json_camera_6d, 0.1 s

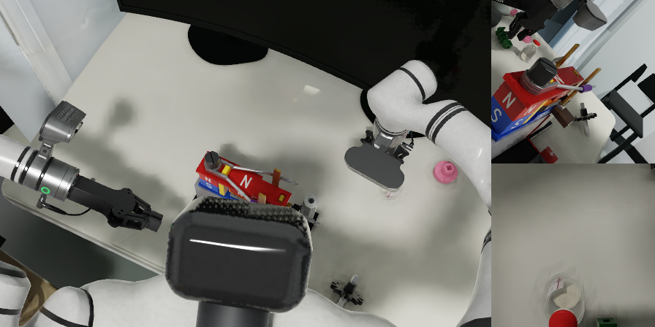R 268 -16 1029, 15 27 95, -82 -50 27, 28. L -146 92 831, 88 42 21, 3 39 -92, 12. Camera 981, 0 -42 -91
{"right": {"position": [0.268, -0.016, 1.029], "rotation": [-0.550, 0.821, -0.151, -0.822, -0.501, 0.270], "gripper": 0.028}, "left": {"position": [-0.146, 0.092, 0.831], "rotation": [0.467, -0.818, -0.336, 0.029, 0.394, -0.919], "gripper": 0.012}}

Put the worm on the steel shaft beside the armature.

{"right": {"position": [0.270, -0.014, 1.030], "rotation": [-0.553, 0.819, -0.150, -0.820, -0.503, 0.273], "gripper": 0.029}, "left": {"position": [-0.146, 0.092, 0.831], "rotation": [0.467, -0.818, -0.336, 0.029, 0.394, -0.919], "gripper": 0.013}}
